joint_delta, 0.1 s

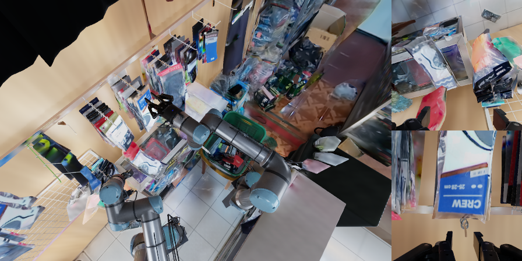R joints 113 -94 90 -175 -93 0, 529 50 725, 94 34 -1, -34 94 0, 34. L joints 73 -126 112 -104 -83 -15, 376 364 426, 48 -2 -88, 1 100 -1, 88. Camera -45 150 1501, 37 -22 -90, -52 -86 0

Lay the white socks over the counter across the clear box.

R510512489497490500499
